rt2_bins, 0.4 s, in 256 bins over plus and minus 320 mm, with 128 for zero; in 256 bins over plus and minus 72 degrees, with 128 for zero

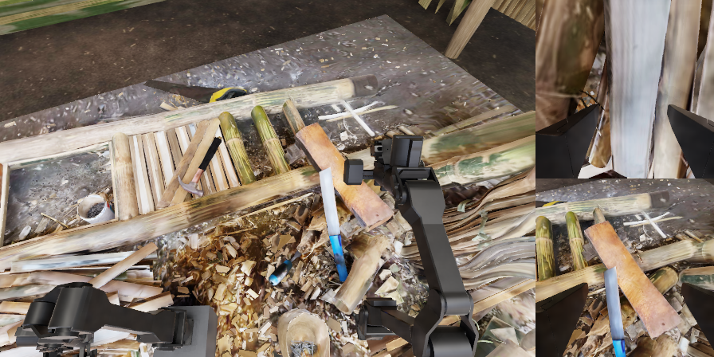R 354 -267 479, 77 -3 -64, -2 -100 1, 86. L 1 538 121, 2 17 -99, 97 23 6, 63. Camera -100 34 1100, 56 -3 -83, -3 -100 1

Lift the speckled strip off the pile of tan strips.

0 128 128 128 128 128 128 0 128 129 126 127 127 128 70
